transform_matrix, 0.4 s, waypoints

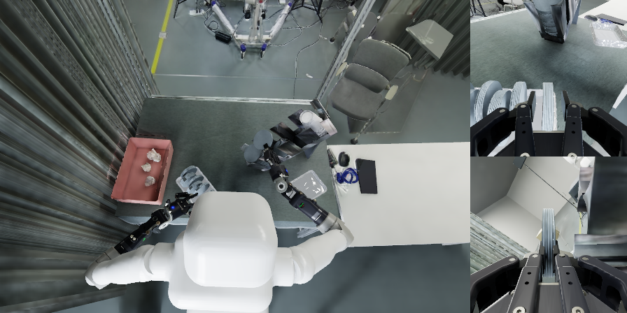R 493 -182 304, 94 33 2, 21 -56 -80, 11. L 297 141 133, 57 -72 -41, -77 -64 4, 37. Camera -15 -25 1223, 44 -1 -90, 1 -100 2
right matrix: 0.254 0.209 0.944 0.493 -0.759 -0.562 0.328 -0.182 0.599 -0.800 0.016 0.304; gripper: 0.011
left matrix: 0.291 -0.770 0.568 0.297 -0.290 -0.636 -0.715 0.141 0.912 0.044 -0.408 0.133; gripper: 0.037

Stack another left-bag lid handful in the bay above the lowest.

right matrix: 0.234 0.191 0.953 0.499 -0.758 -0.578 0.301 -0.187 0.609 -0.793 0.009 0.302; gripper: 0.000
left matrix: 0.276 -0.761 0.587 0.290 -0.316 -0.649 -0.692 0.144 0.907 0.005 -0.420 0.120
